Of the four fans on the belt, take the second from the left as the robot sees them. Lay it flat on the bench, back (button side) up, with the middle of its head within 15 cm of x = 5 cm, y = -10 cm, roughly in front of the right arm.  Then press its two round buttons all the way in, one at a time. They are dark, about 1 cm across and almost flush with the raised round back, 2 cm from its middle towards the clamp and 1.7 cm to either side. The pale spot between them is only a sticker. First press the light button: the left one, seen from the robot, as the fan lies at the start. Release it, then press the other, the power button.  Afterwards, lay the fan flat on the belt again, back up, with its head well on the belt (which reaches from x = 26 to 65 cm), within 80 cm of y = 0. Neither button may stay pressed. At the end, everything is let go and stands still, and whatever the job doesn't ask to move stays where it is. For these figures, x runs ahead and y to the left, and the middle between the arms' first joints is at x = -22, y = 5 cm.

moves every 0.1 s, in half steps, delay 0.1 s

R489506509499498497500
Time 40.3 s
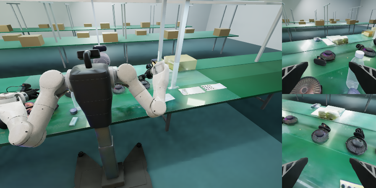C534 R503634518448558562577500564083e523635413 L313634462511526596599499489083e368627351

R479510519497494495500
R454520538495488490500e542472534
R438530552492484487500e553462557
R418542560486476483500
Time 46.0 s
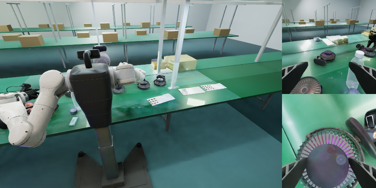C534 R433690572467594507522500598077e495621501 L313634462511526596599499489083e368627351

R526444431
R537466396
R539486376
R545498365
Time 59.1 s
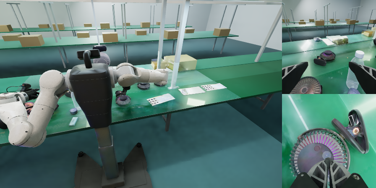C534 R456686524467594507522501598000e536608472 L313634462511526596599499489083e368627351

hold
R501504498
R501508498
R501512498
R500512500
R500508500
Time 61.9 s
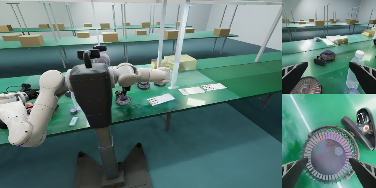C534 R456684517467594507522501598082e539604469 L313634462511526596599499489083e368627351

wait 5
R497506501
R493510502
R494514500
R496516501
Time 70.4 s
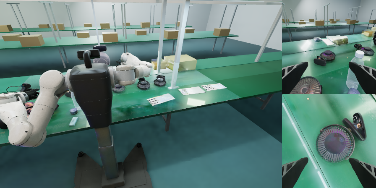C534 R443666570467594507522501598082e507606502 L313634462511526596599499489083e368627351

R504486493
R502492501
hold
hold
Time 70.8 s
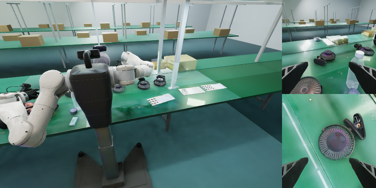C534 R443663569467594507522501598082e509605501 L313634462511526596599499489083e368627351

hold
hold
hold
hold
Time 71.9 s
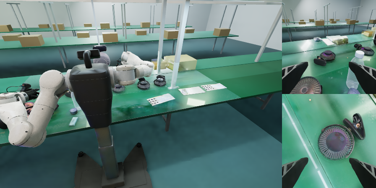C534 R444663569467594507522500598082e509605501 L313634462511526596599499489083e368627351

done
